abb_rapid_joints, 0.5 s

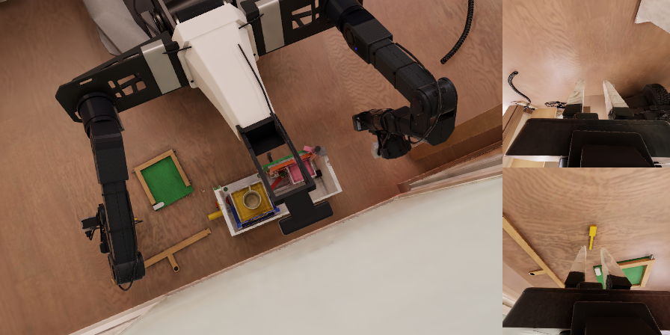R joints -25 132 -28 -74 21 92, 121 -466 62, -1 -3 -100, -97 23 0, 23. L joints 0 80 -28 -9 0 8, 166 327 219, -28 2 -96, -22 -98 4, 29. Camera 328 -115 1494, -13 6 -99, 42 91 0
T_ROB_R: MoveAbsJ [-24.5,132.1,-28.2,-74.1,21.2,92.0], vmax, fine, tool0;
T_ROB_R: g_MoveTo 22.7;
T_ROB_L: MoveAbsJ [0.0,79.9,-28.2,-9.2,0.5,8.0], vmax, fine, tool0;
T_ROB_L: g_MoveTo 28.6;

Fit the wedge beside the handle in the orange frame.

T_ROB_R: MoveAbsJ [-24.3,133.1,-28.4,-75.0,21.2,92.0], vmax, fine, tool0;
T_ROB_R: g_MoveTo 22.8;
T_ROB_L: g_MoveTo 28.7;
